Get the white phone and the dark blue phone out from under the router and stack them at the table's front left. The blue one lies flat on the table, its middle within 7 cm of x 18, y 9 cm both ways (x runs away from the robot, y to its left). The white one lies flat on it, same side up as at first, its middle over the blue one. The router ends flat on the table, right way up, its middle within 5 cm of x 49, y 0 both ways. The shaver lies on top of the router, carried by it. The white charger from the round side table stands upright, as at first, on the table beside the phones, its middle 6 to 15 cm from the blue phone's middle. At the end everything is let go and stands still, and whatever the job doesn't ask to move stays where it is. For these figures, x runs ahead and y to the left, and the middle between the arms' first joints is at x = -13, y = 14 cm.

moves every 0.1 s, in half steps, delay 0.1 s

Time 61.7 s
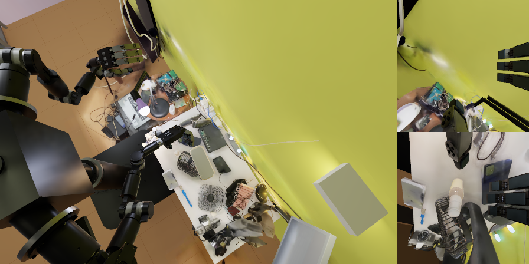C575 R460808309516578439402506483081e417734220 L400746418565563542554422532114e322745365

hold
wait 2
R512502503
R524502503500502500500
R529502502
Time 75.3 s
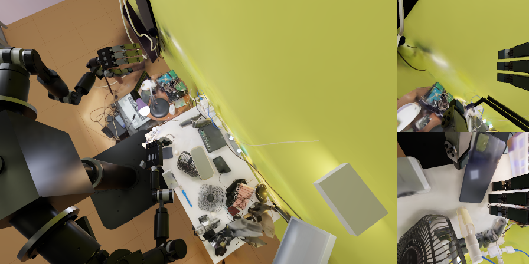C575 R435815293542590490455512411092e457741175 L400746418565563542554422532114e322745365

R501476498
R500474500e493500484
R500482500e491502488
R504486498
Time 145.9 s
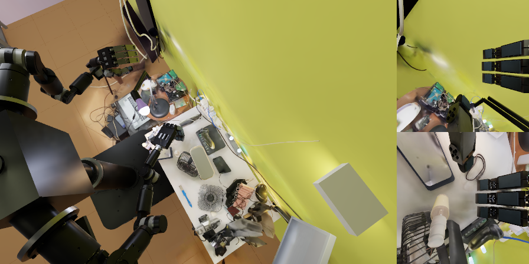C575 R450809319525593472414508449037e432743202 L400746418565563542554422533065e312745367

R490506501
R490504501502498501500
R493504500
R493504500e487500499
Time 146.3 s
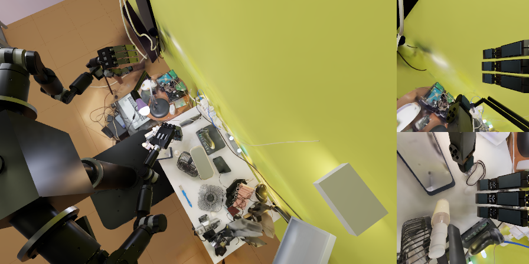C575 R447811319523594473415506448037e432743203 L400746418565563542554422533065e312745367

R493504500e485500498
R493502500
R494502501502498501500
R496502500
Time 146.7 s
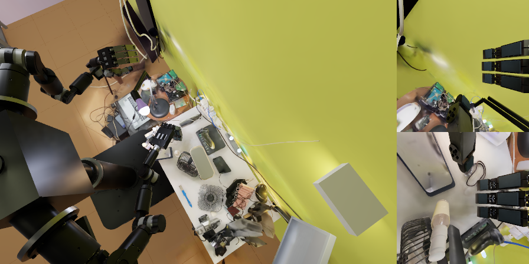C575 R445811320523594474415506447037e431743203 L400746418565563542554422533065e312745367

R496502500
R496502500
R497502501
R497502501501500503500
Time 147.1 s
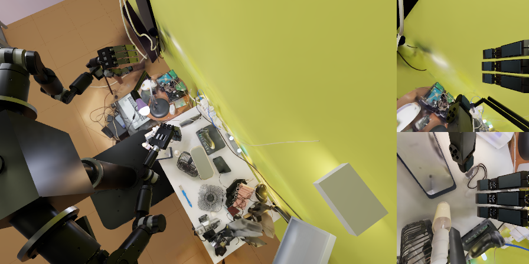C575 R445812319523594474415507447037e431743202 L400746418565563542554422533065e312745367

R496502500
R496502500e488500500
R496502500e487500499
R496502500
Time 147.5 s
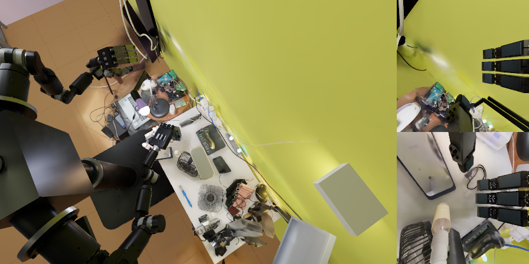C575 R444812319523594475415506447037e430743203 L400746418565563542554422533065e312745367

R494502501
R494502501
R497502501502498501500
hold
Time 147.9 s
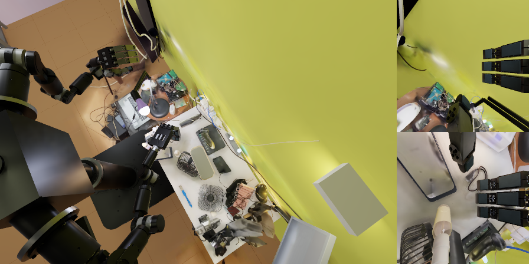C575 R443813319522594475416505447037e429743203 L400746418565563542554422533065e312745367

hold
hold
hold
R504510500
R510520504
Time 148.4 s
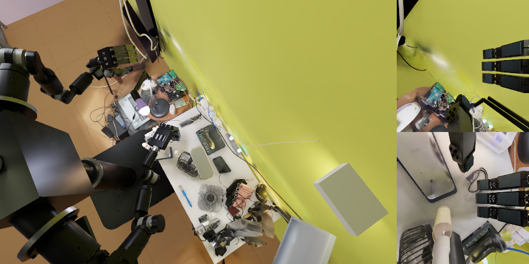C575 R443813319522595475416505447037e430743203 L400746418565563542554422533065e312745367

R512522503501500498500
R506516501
R502512501
R499510502
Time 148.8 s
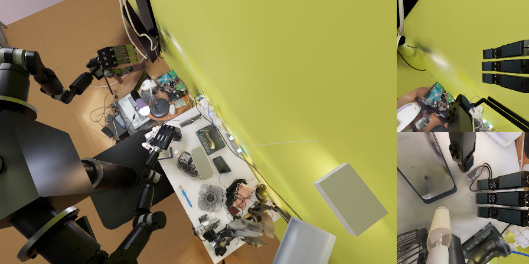C575 R445817320522595476415506447037e431742205 L400746418565563542554422533065e312745367

R500510500e487498506
R502506504500500500491e487498506
R503504507499500497491
R502502504499500497493
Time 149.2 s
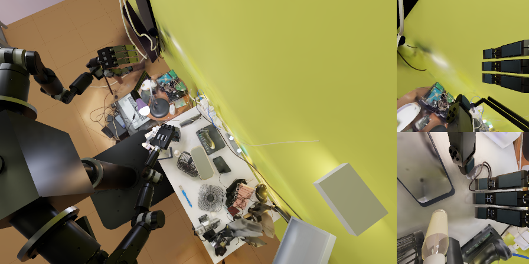C575 R444818322521595477415506447028e430741207 L400746418565563542554422533065e312745367

R503502499498498499491
R501500498
hold
hold
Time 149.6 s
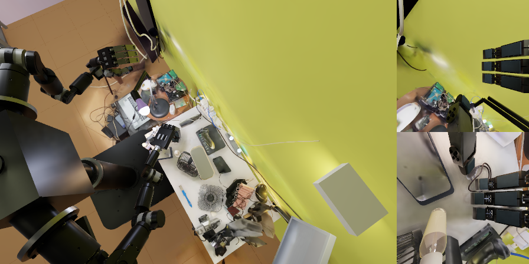C575 R445818321523594477416507446019e430741207 L400746418565563542554422533065e312745367

hold
R512500500500508500500
R524500499500514500500
R514500499500510500500
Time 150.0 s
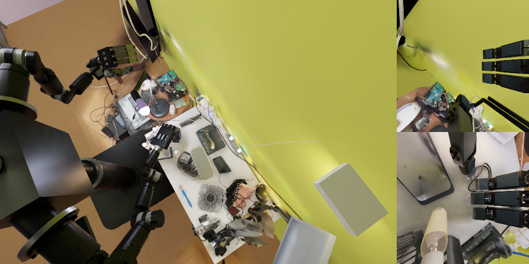C575 R447818321521595475413507451018e428741208 L400746418565563542554422533065e312745367

R516500501500510500500
R522498502500512500500
R516500501500510500500
R512500500500508500500
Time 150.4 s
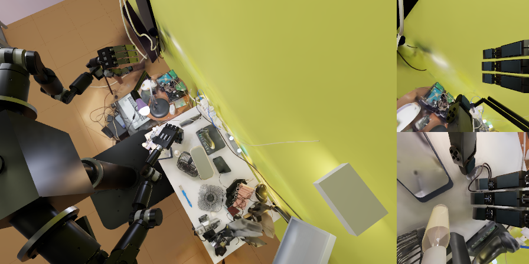C575 R450818321519595474410506458018e426740211 L400746418565563542554422533065e312745367

R514500499500508500500
R510498499500504500512
R502498501501500498512
R499500497500500500514
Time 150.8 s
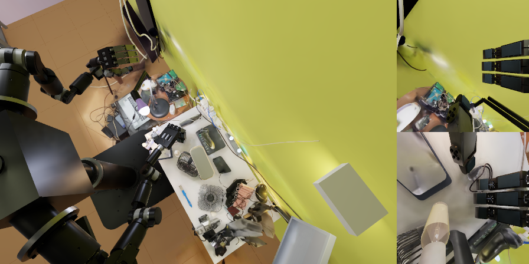C575 R453818321518595474408507461031e426739212 L400746418565563542554422533065e312745367

R499498494500500500511
R500488496
R504476498
R505476496
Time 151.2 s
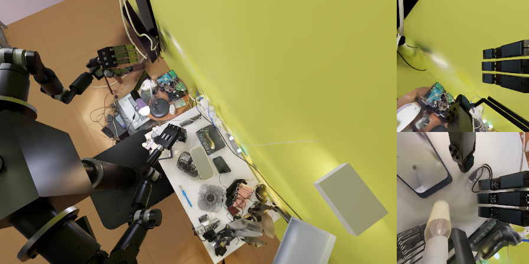C575 R453816320519594473408507460040e426740210 L400746418565563542554422533065e312745367

R503482499
R504484498
R507478497
R507478497
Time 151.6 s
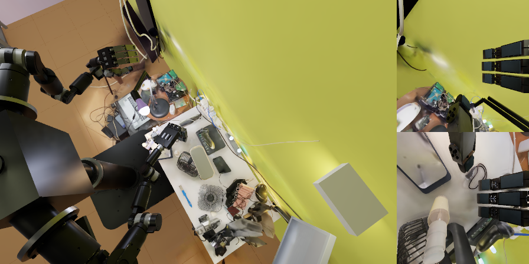C575 R454811320519595473408507461040e425741207 L400746418565563542554422533065e312745367

R504490498
hold
hold
hold
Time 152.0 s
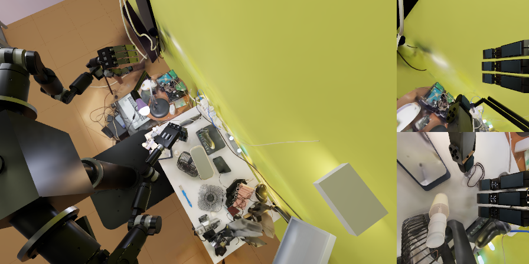C575 R454809320519595474408507461040e425742204 L400746418565563542554422533065e312745367

R497490493
R495482485501500498500
R494480482502500497500
R494482482
R493480484504500498500
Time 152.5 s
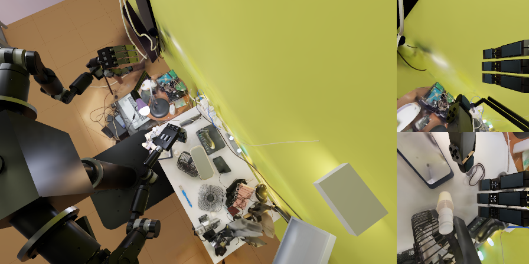C575 R453805316521594474409509461040e423742200 L400746418565563542554422533065e312745367

R494480482
R494480482502500497500
R492480483
R494480482501500498500
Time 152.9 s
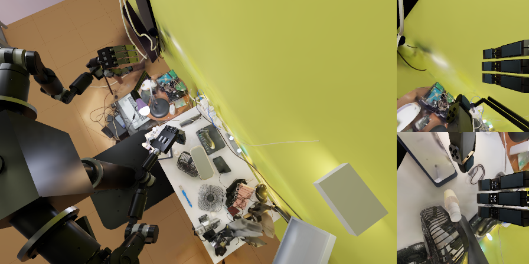C575 R452801313523594476409512461040e421743194 L400746418565563542554422533065e312745367

R494480482502500497500
R494480482
R494480482503500499500
R494480482504500498500
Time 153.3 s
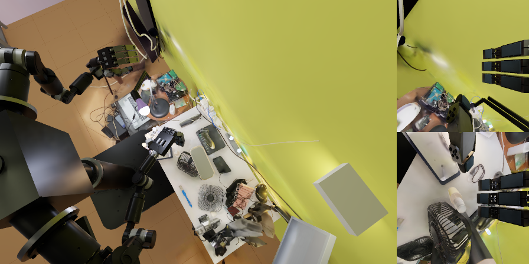C575 R451796309524594478409514461040e419743189 L400746418565563542554422533065e312745367

R496480483
R496480483501502498500
R494478482504502498500
R495488490
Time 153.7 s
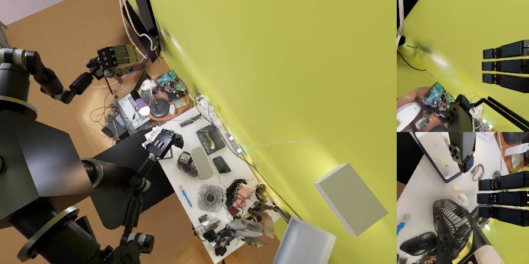C575 R450792305525594479409516462040e417743185 L400746418565563542554422533065e312745367

R498488487
R498480485501500498500
R496480483
R497480482502500497500
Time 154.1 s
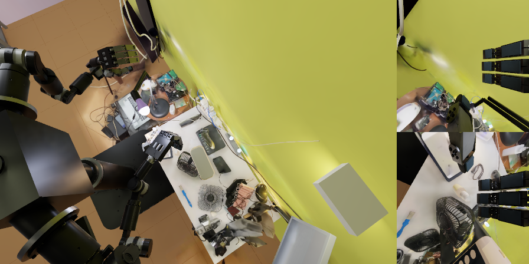C575 R449788303527594480409518462040e415743181 L400746418565563542554422533065e312745367

R497480482
R497482482502500497500
R495482481
R498478480503500499500
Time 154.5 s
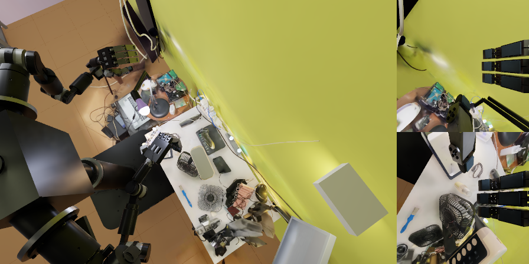C575 R449784298529594481410521463040e414743176 L400746418565563542554422533065e312745367

R497488489
R502488489501500498500
R502482485
R502480482504500498500
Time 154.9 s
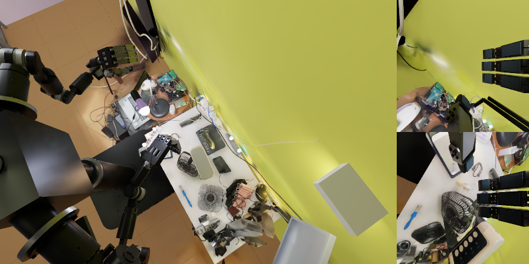C575 R449780296530594483410522463040e413742172 L400746418565563542554422533065e312745367

R501480479
R503480480
R502480482501500498500
R502480482
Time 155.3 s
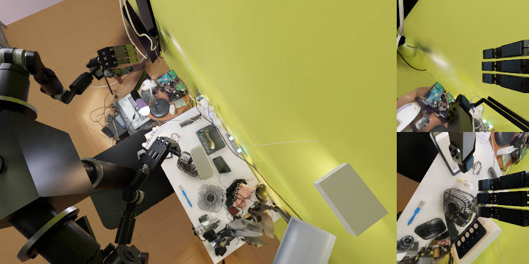C575 R449775292531594485410523463040e412741168 L400746418565563542554422533065e312745367

R502482482503500499500
R506482483
R512482484503500499500
R512484484
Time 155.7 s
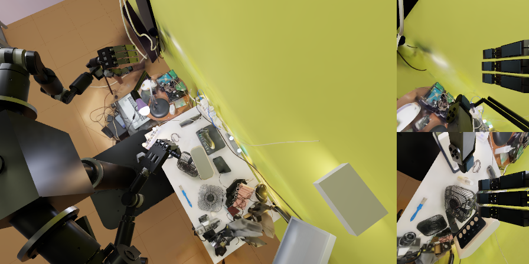C575 R450771288532594486410525464040e412740163 L400746418565563542554422533065e312745367

R513484482503498499500
R513482482
R513482482
R510482483503500499500
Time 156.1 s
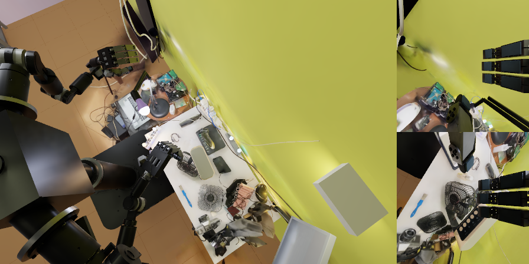C575 R453767284532594488411525463040e414740159 L400746418565563542554422533065e312745367

R506490490e513498487
R509496494
R513494494501498503500
R513494494
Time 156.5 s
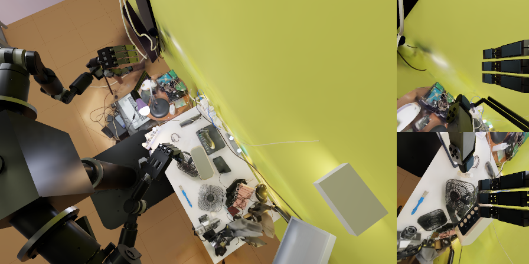C575 R455766282532594489411526463040e415739157 L400746418565563542554422533065e312745367

R514496492
R511496493
R510496495502500501500
R509496496
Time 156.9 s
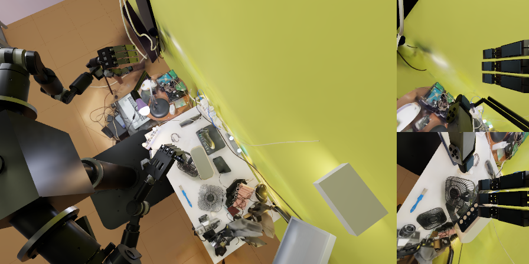C575 R458765281531595490411525463040e417739155 L400746418565563542554422533065e312745367

R509496496
R507496497502498501500
R507496497
R507498497
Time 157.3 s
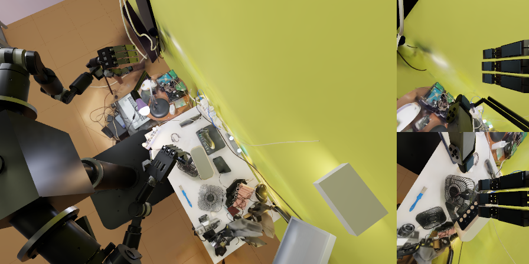C575 R460764280531595491411525462040e419739154 L400746418565563542554422533065e312745367

R504498498
R505498496
R504498498
R504498498
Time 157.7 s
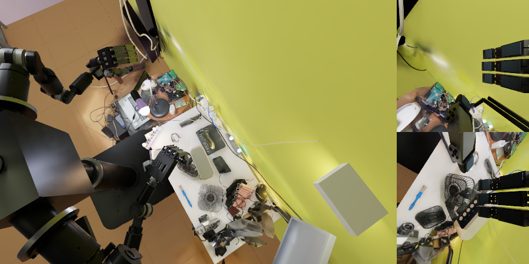C575 R461763279531595491411525462040e420739153 L400746418565563542554422533065e312745367

R506498499
R504498498
R504498498502500501500
R504498498
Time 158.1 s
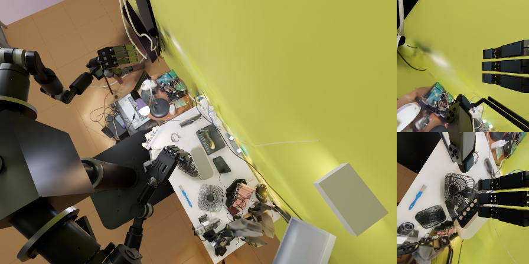C575 R461763279530595491411525462040e420738153 L400746418565563542554422532065e312745367

R504498498
R504498500
R503498499
R504498498
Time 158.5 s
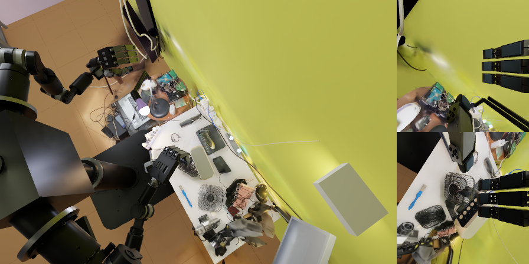C575 R462763279530595492411525462040e421738152 L400746418565563542554422532065e312745367

R504500498499498502500
hold
hold
hold
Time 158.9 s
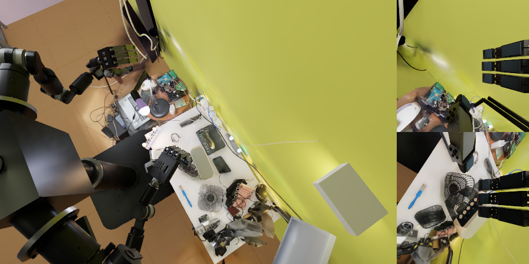C575 R463762278529595492411524462040e421738152 L400746418565563542554422532065e311745366

hold
L487504502503496502500e486498492
L458516503513486506500e453494473
L427524504523474509500e421486453
L410522505528472512500e404478446
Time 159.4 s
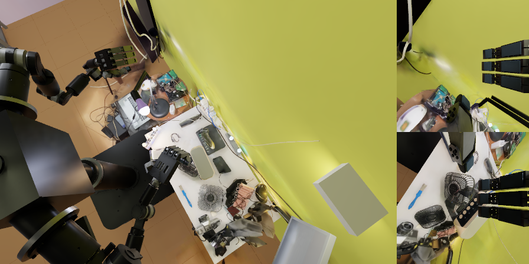C575 R463762278529595492411524462040e421738152 L392749419558560556553421530065e303743362

L415514504525476513500e413472451
L441508501515484509500e441478466
L475504499505494503500e476490485
L496500500
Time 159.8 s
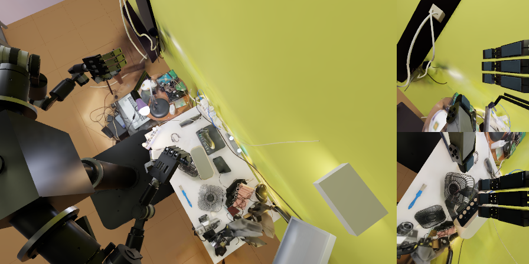C575 R463762278529595492411524462040e421738152 L379751420546555569555421527065e290739354

hold
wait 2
L503524483494498506500e497496482
L516578437481494516500e495488440
L527628376467490527500e495472394
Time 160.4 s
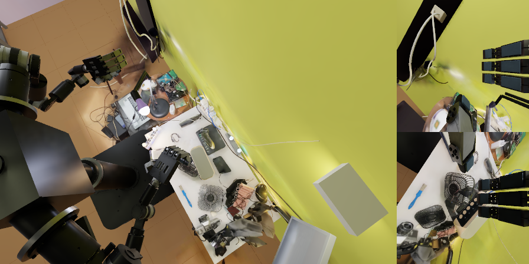C575 R463762278529595492411524462040e421738152 L381757415542561567558425533065e290737347

L532644330461490532500e497456367
L536624308462492531500e505444367
L535584329470492526500e510444389
L524544388481496516500e511460429
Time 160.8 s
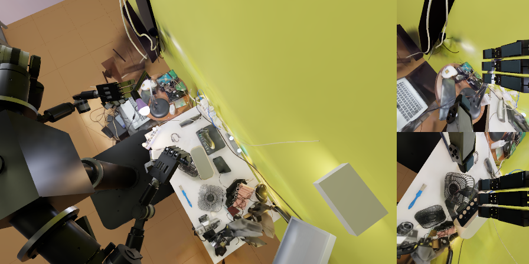C575 R463762278529595492411524462040e421738152 L388781381524582552568448551065e290730327

L507514458494498506500e505484473
L500502493
hold
hold
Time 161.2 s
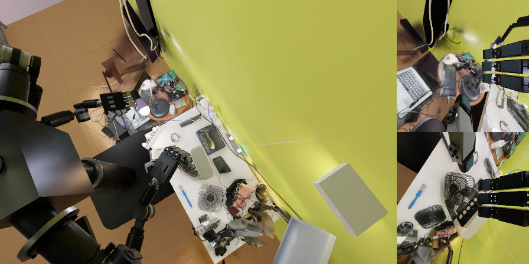C575 R463762278529595492411524462040e421738152 L390785372519586548570454554065e291726320

hold
L511506493499504502500e503506507
L542524477494512506500e515518518
L578546454494520513500e529532532
L605558440498528518500e544542546
L618566434502534523500e558548559
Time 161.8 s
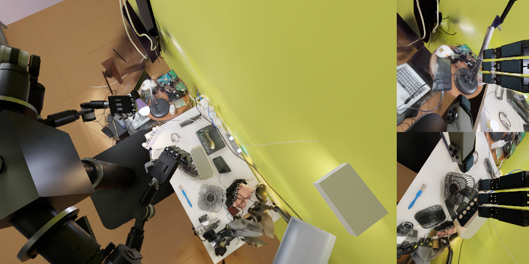C575 R463762278529595492411524462040e421738152 L404793363518589542581462546065e297731326

L619568444511536528500e569548571
L614564467522534530500e578544579
L605556497532528529500e581536583
L596542524539522524500e580526580
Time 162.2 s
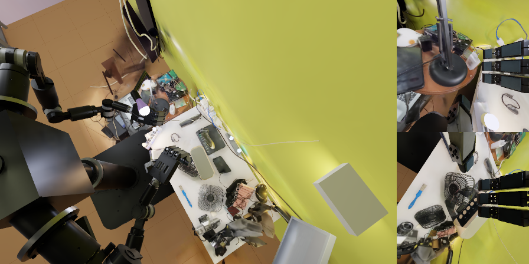C575 R463762278529595492411524462040e421738152 L426806354510587548594476523065e310740339

L582530550542514519500e573516576
L570516562540508515500e564508568
L552506560531504510500e548504551
L530500542520502503500e529500530
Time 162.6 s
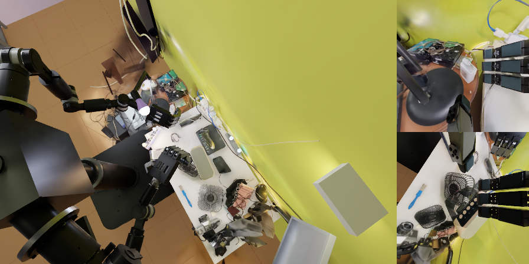C575 R463762278529595492411524462040e421738152 L443812366504570571599486508065e324743354

L511498516509502501500e510500511
hold
hold
hold
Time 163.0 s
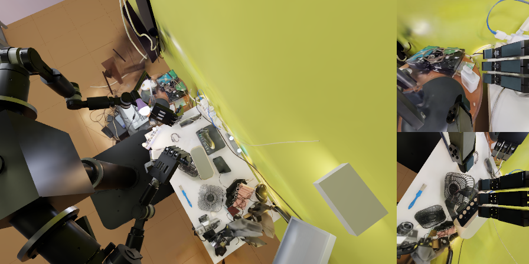C575 R463762278529595492411524462040e421738152 L445812368504568574599487507065e327743357

hold
L505504510
L509508520499502502500
L510510522
L512508526502502501500
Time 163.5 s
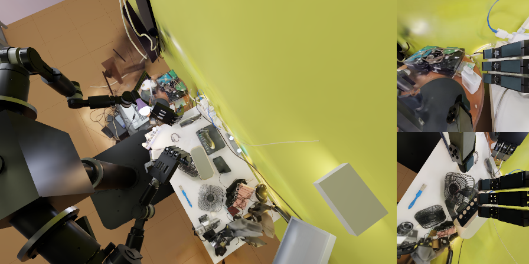C575 R463762278529595492411524462040e421738152 L446813370504568574599487506065e329743358

L510508525502504501500
L509506520
L507506516
L508508514
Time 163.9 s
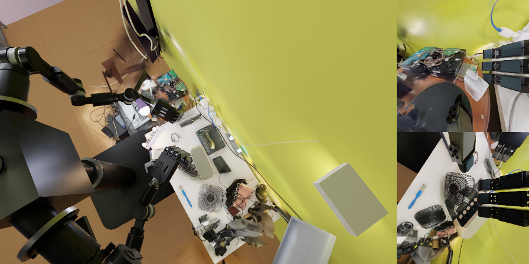C575 R463762278529595492411524462040e421738152 L448815375506567574599488504065e333743362

L510506506499502502481
L512502500500502500481
L509498501500500500476
L503498499500500500472
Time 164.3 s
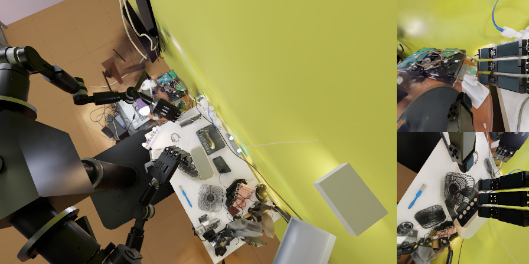C575 R463762278529595492411524462040e421738152 L450816376506567574599488503033e335742363

hold
hold
hold
hold
